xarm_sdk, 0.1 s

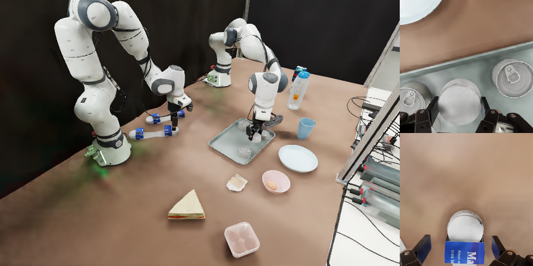R 102 -200 50, -10 -10 -99, 74 -68 -1, 88. L 536 -24 63, -4 2 -100, -35 -94 -1, 63. Camera 807 -897 801, -46 62 -64, 81 59 0
right.set_servo_cartesian([101.6, -200.0, 50.2, -179.7, 7.8, 47.6])
right.set_gripper_position(850)
left.set_servo_cartesian([536.3, -23.6, 63.4, -179.6, 2.3, -20.7])
left.set_gripper_position(612)

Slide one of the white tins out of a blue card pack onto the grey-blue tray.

left.set_servo_cartesian([535.2, -22.1, 63.1, -179.7, 2.5, -20.6])
left.set_gripper_position(223)
